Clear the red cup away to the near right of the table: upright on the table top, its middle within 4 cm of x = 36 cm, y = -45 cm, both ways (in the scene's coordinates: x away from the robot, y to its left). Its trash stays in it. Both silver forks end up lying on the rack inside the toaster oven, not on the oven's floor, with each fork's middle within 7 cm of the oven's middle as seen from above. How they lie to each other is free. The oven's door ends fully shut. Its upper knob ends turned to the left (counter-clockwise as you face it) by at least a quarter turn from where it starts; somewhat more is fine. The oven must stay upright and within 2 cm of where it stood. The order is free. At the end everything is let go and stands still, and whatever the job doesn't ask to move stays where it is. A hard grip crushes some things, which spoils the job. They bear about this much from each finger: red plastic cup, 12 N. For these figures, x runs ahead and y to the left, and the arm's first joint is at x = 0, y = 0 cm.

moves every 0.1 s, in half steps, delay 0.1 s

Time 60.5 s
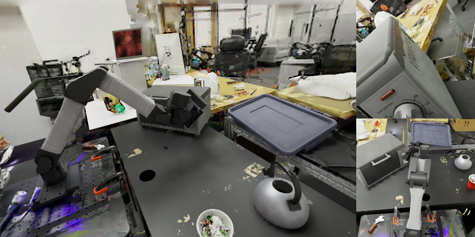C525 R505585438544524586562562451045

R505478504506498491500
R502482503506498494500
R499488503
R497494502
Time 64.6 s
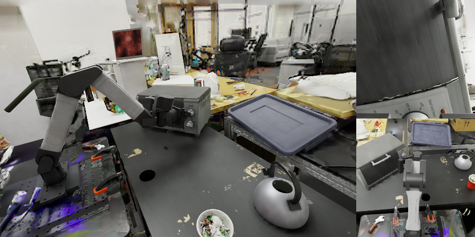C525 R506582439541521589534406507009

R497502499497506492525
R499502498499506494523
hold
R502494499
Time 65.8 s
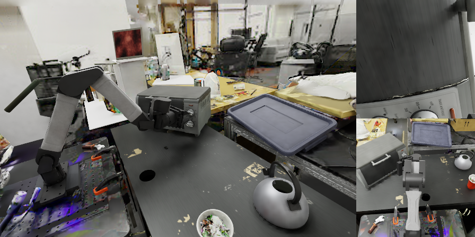C525 R503585436544523587532406508034

R461456426502494496500
R471448445504494495500
R475452468504494495500
R484462489502492496500
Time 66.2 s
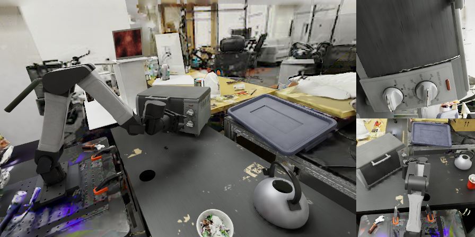C525 R500583424547522585532406507034

R484472501502492499500
R486476504502492499500
R488476503503492501500
R487476501503492501500
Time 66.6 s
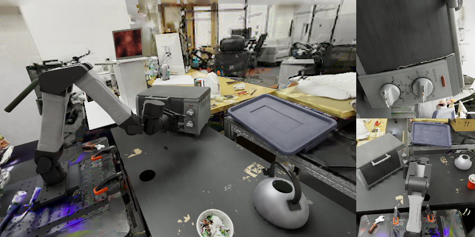C525 R500582423547522586531405507034

R488474503503492501500
R490478504503494501500
R492488503
R496502500
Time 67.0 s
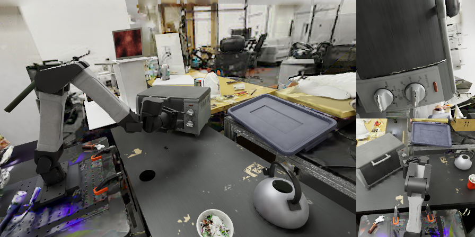C525 R498578424544520587530405507034

R499508498
R501508497
R502504499
R503502498
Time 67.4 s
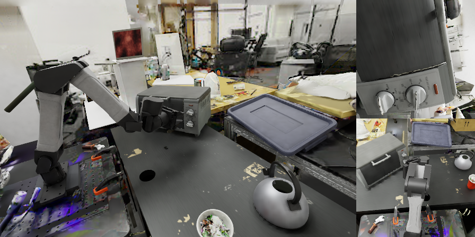C525 R497578425543521588531405507034

hold
hold
hold
hold
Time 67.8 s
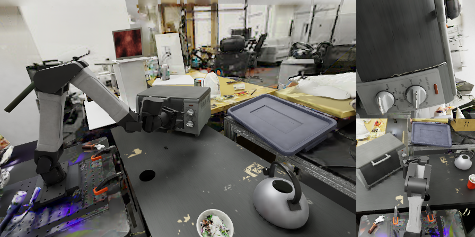C525 R497578425543521588531405507034

hold
hold
hold
hold
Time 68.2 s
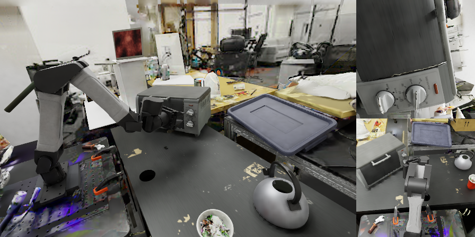C525 R497578425543521588531405507034

hold
hold
hold
hold
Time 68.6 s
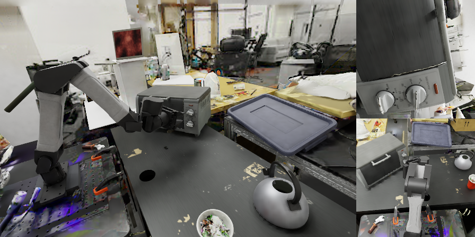C525 R497578425543521588531405507034

done
